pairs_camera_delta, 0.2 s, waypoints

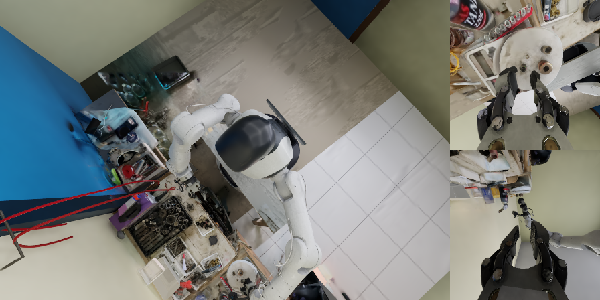R -121 273 1224, 51 83 21, 85 -53 3, 23. L 104 715 1203, -29 18 94, -18 -97 13, 24. Camera 1453, 0 -17 -99

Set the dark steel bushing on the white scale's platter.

R: position x=+0 y=+0 z=+0 grip=-1 | L: position x=+9 y=-20 z=-34 rotation rx=-0.1 ry=-0.1 rz=+0.0
